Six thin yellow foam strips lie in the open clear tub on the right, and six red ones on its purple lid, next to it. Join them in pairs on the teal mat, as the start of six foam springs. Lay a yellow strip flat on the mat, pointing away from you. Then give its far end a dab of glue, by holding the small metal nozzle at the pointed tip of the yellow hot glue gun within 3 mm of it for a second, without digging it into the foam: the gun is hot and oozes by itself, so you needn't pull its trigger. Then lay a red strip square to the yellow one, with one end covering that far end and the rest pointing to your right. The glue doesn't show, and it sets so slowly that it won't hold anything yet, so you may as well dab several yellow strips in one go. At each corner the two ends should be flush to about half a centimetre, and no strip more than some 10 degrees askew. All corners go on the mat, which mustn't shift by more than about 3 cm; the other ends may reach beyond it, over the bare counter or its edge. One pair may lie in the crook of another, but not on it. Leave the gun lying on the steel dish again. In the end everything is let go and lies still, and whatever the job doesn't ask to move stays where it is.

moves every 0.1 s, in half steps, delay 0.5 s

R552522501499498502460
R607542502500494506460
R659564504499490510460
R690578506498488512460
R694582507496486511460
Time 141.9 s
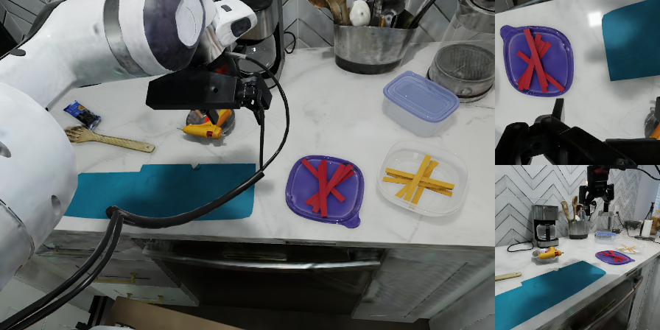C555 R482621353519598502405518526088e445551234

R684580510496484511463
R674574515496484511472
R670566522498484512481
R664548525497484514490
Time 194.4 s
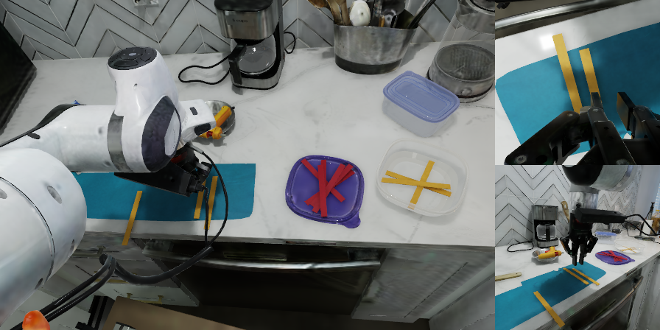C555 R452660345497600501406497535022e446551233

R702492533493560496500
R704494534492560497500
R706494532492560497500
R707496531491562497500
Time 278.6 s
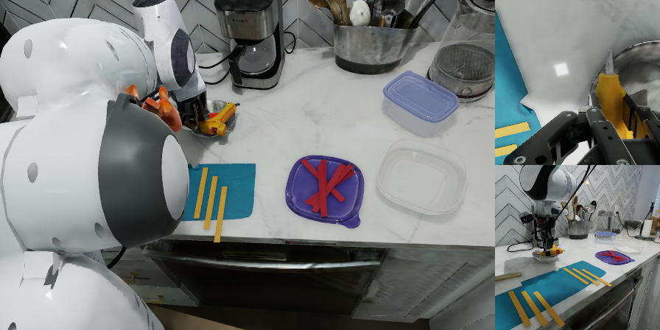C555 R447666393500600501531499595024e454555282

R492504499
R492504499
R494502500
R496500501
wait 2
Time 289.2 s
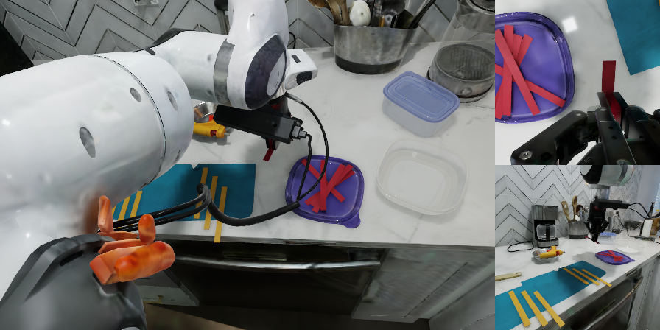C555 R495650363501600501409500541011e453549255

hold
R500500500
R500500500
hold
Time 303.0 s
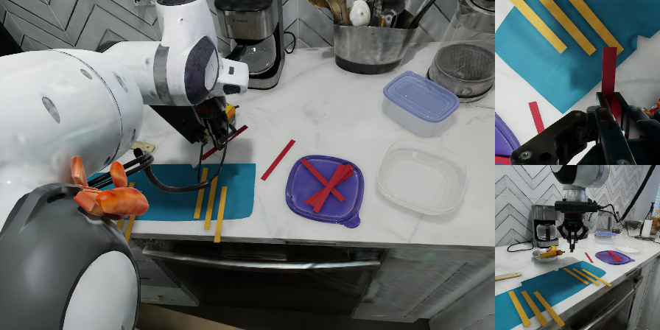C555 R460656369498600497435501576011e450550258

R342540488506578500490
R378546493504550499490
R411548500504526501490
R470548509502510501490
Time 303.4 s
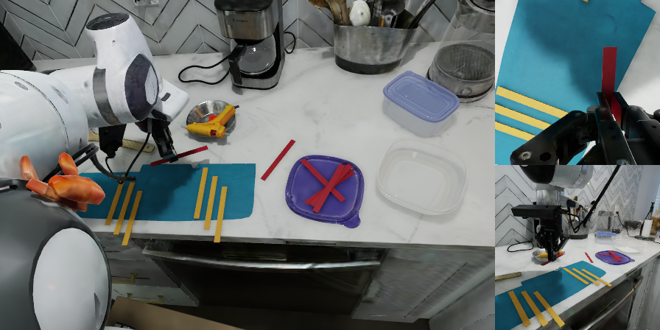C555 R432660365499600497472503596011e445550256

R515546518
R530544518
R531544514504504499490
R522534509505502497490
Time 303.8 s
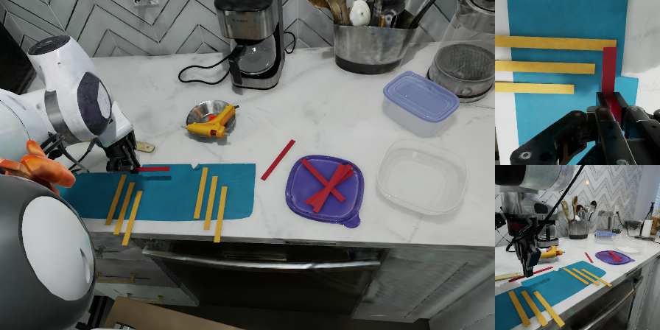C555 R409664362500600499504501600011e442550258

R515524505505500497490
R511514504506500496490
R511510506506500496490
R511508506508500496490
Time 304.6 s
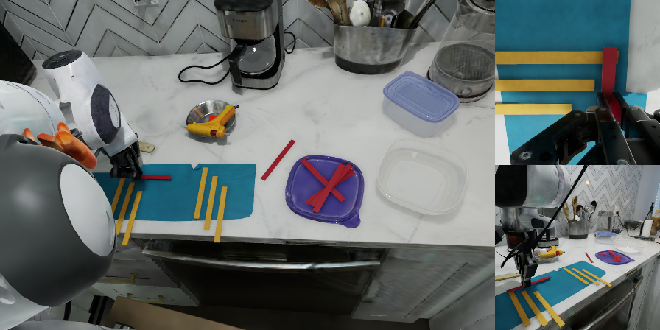C555 R409672363499600497507503600011e444551264

hold
R498496499
R500496500
R502496501
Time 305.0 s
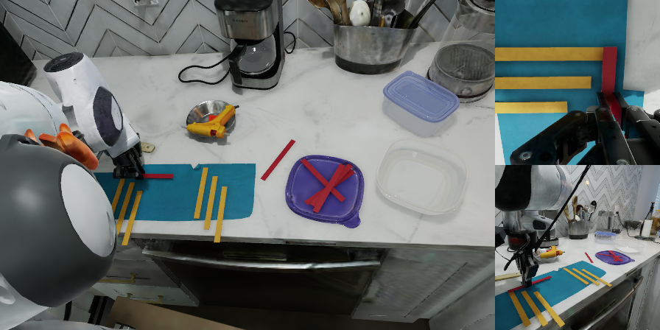C555 R410673364499600499507501600011e444551264

R503496499
hold
hold
hold
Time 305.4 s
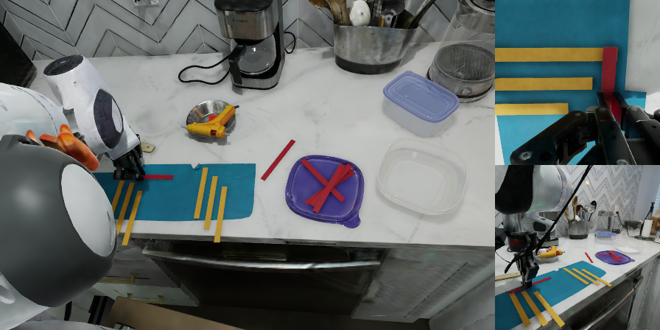C555 R410674364499600500507500600011e444551264

hold
hold
hold
R498500499498500499514
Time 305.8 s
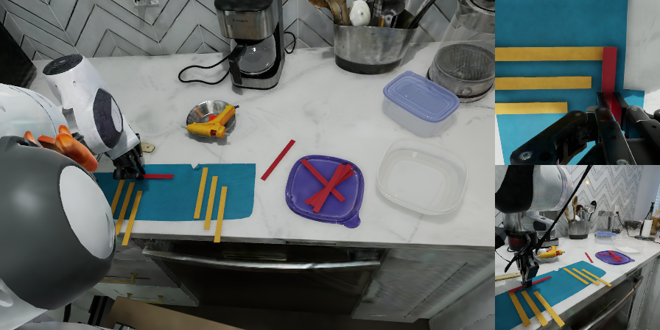C555 R410673364499600500507500600011e444551264

R498500499498500499510
R498500499498500499510
hold
R529454501
R559406501498498499500
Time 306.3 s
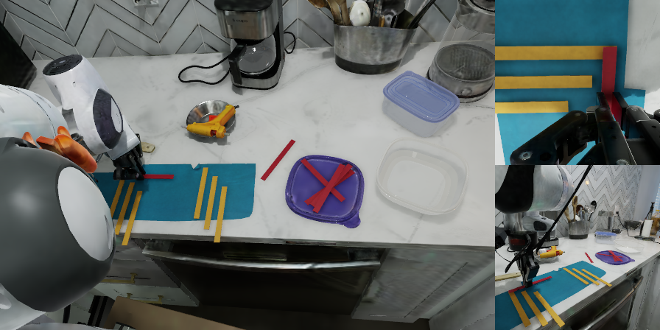C555 R411673364500600501507500600011e444551263

R630402503500486500500
R687414503501472503500
R713446499501454504500
R717474494499440504500
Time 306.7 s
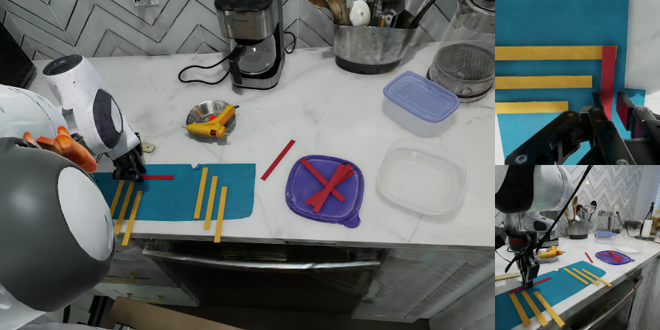C555 R411673364500600501507500600021e444551263

R701486491496432505500
R690488493497430503500
R687482496497430501500
R686478498498430499500
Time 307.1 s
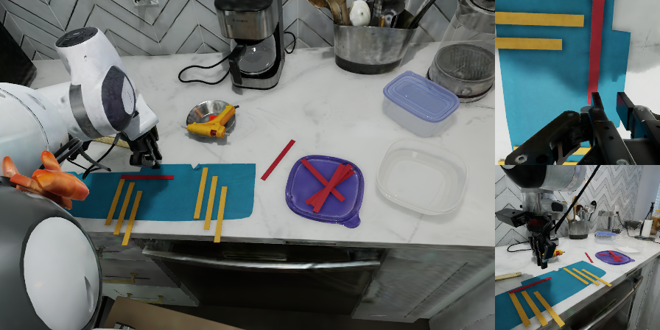C555 R429661365502600501500499600021e444550255

R687474503497430501500
R689474508496430501500
R688478512496432501500
R689482516496432501500
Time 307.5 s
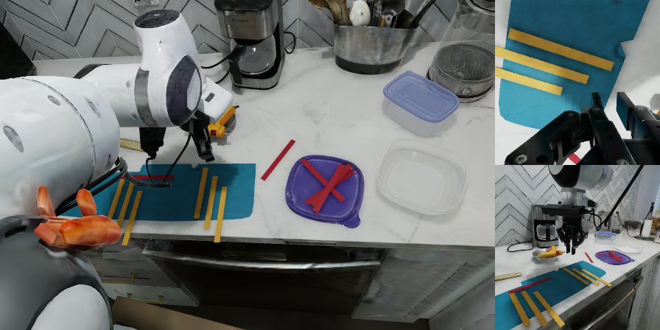C555 R461657364500600501471499596021e448549252

R664488519496438501500
R644490518496442501500
R580498518494458500500
R526504517494472500500
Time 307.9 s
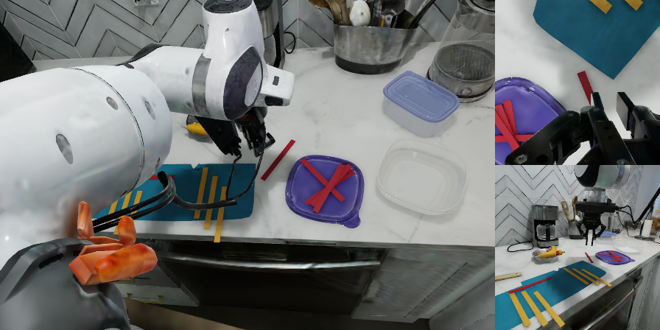C555 R489653363501600502442499581021e452549254

R499506515496482501500
R494504511496488501500
R501502509498490499500
R504502508498492499500
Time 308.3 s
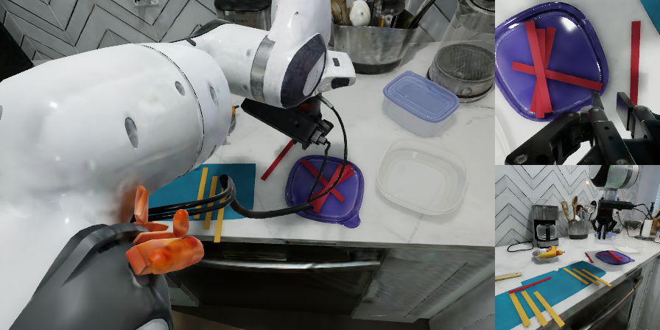C555 R510650363500600502423499564021e457550259

R506502506498492499500
R506502506498494499500
R506502506
R506502506
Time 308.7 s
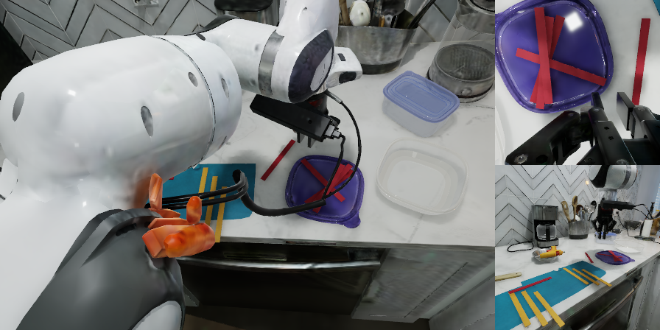C555 R513650364500600501418500557021e458550262

R505502504
R506502502
R504500499
hold
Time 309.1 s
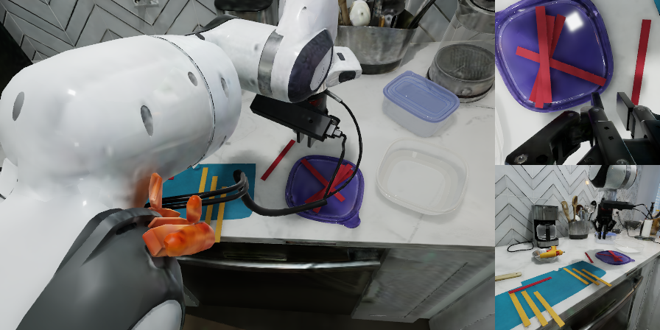C555 R513650364500600501416500555021e459550262

hold
hold
hold
hold
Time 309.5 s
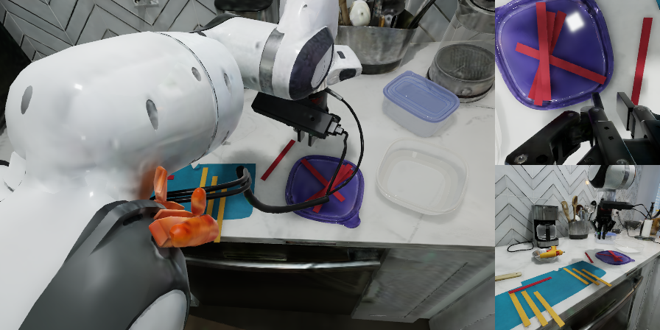C555 R513651365500600500416500554021e459550263

R530526455502500501511
R561552413504500501511
R581578383506500500509
R584592372511500499500
R549580411511500499500
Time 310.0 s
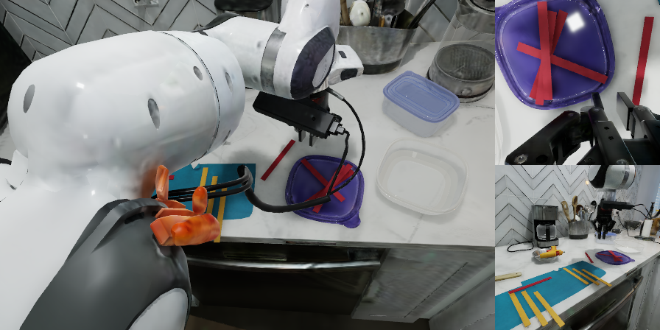C555 R514651365500600500416500554021e459550263

R514562452509500499500
R485544493509500499500
R475536517509500499500
R477536520507500498500
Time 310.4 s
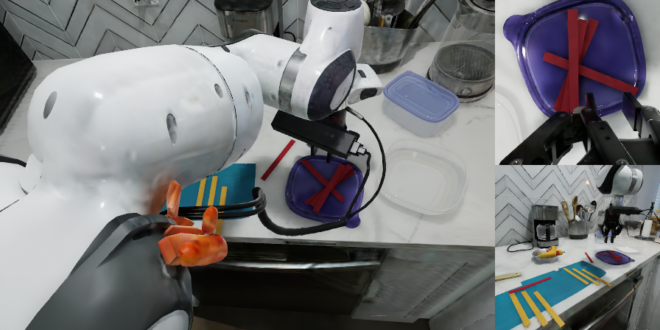C555 R523658355499600499416500554033e460550262

R480538521506500500500
R484532516506502500500
R489524513506504500500
R490516511508504501500
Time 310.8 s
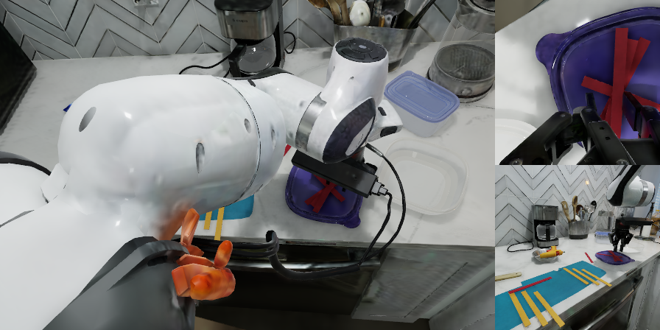C555 R528667346499600500416500554033e461550261

R491510510508504501500
R491508510508504501500
R489508509506504500500
R490506505506504500500
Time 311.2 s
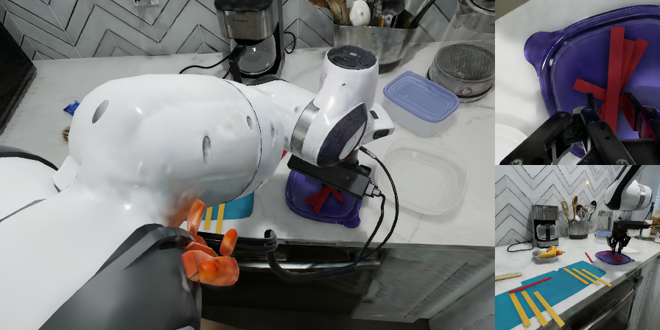C555 R527671347500600500415500552033e462551263

R493504502
hold
R499496497
R501494498
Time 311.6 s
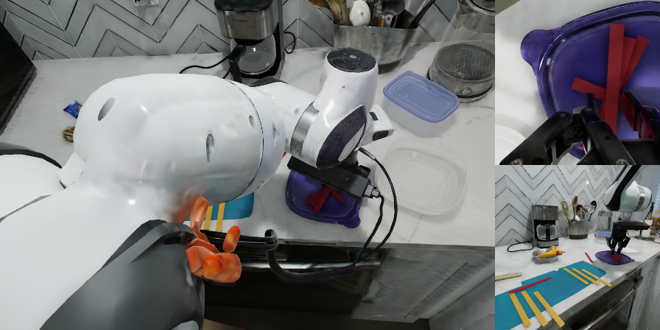C555 R527671348500600500415500552033e462551263

R499494497
R499494497
R499496497
hold
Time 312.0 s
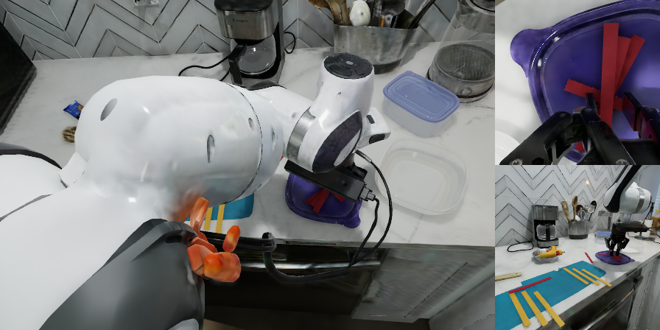C555 R525673349500600503415498553033e462551263

hold
hold
hold
R500502500
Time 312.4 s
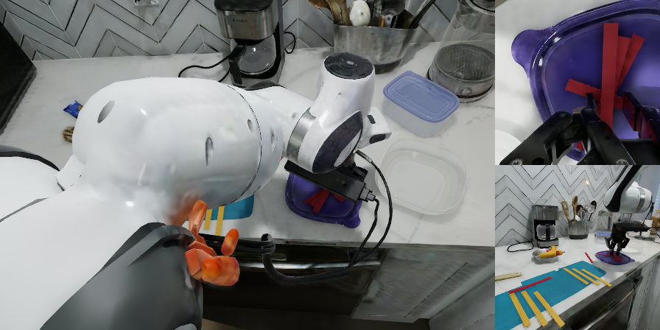C555 R525672349500600503416498554033e462551263

hold
hold
hold
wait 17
R500498500
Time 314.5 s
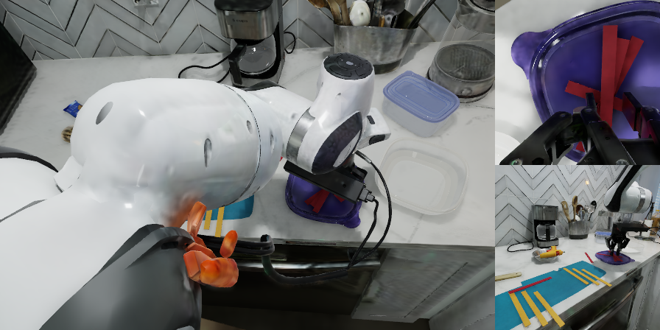C555 R525672348500600503416498554033e462551263

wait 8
R500500500500500500468
R501500498500500500468
R500500500500500500471
R500500500500500500480
R500500500500500500489
R500500500500500500490
R473458529500502500489
R447414558
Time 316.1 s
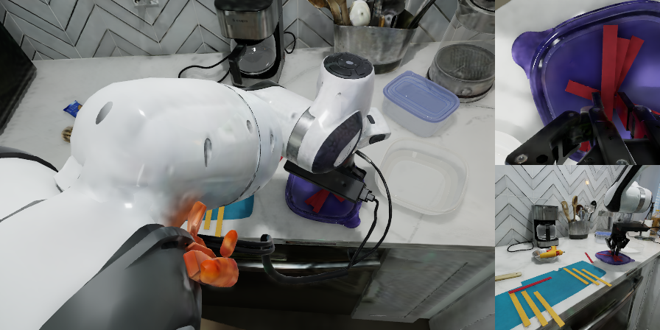C555 R525672348500600503416498554016e462551263

R407398604498512499490
R376398634498520499490
R369416640496530499490
R375434636496534501490
R405454616496534501490
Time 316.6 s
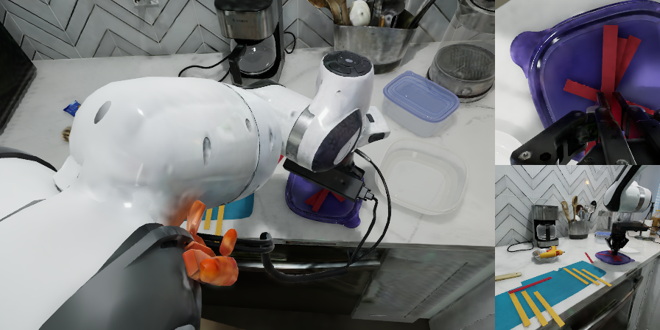C555 R524671350500600503416498554011e461551263

R431468599496530501490
R475492557496522501490
R506508521496514501490
R518514502497506501490
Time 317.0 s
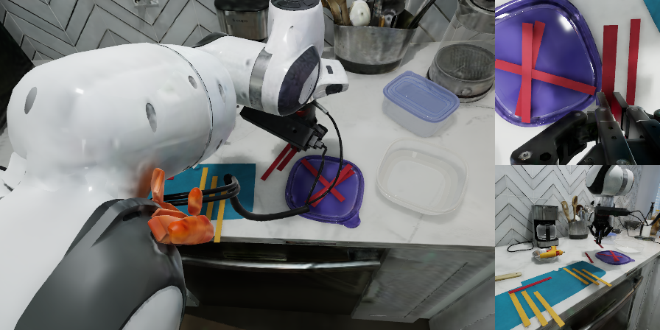C555 R505655368500600502422499563011e458550263

R518512496
R513506498
R511504499
R508504501
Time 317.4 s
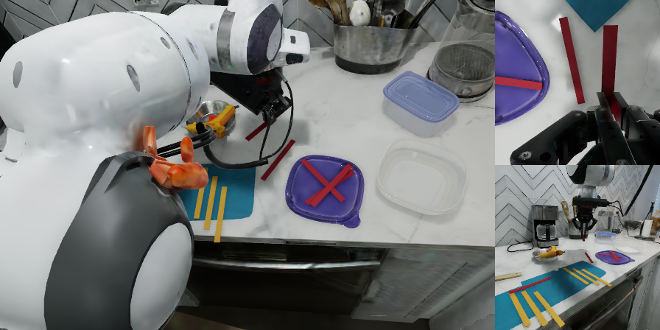C555 R494649381501600501432500573011e458551269

R508504501
R506504500
R504504501
R501502503
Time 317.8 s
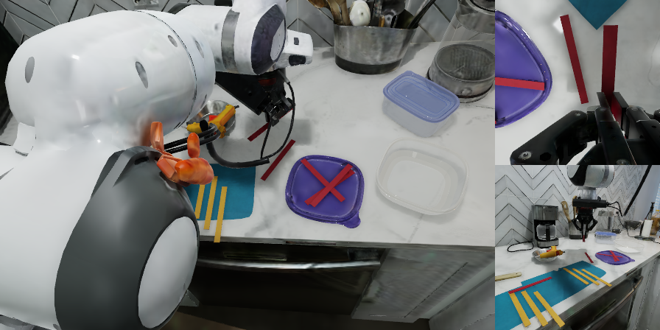C555 R495650380501600500433501574011e459552270

R501502503
hold
hold
hold
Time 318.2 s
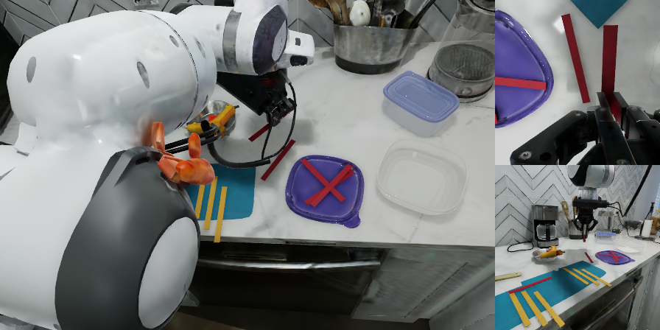C555 R496651380501600500434501575011e459552270

hold
hold
hold
R434512482499516502490
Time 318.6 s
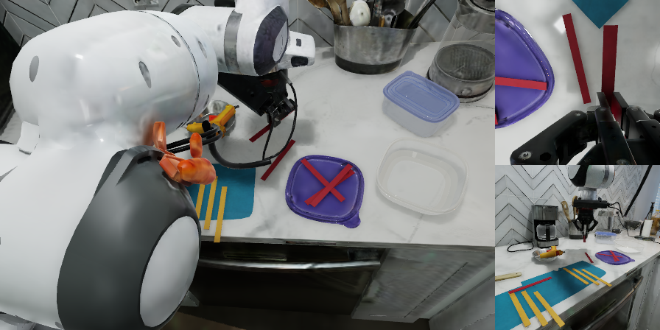C555 R496651380501600499433501574011e459552271

R370522461499532502490
R309534441500552500490
R273536423503564499490
R272532412503570497490
R289530405506572496490
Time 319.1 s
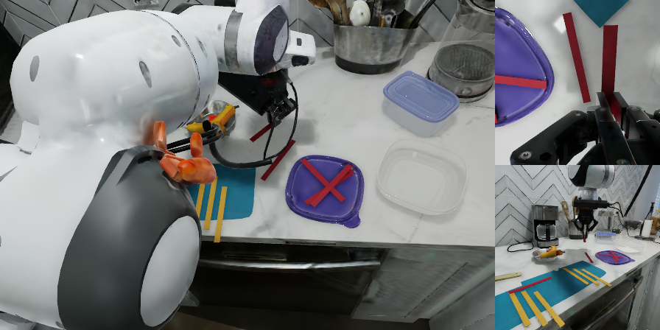C555 R496651380501600499433501574011e458552270

R308530407506574496490
R317532410506574496490
R326536415503570497490
R332538421503566497490
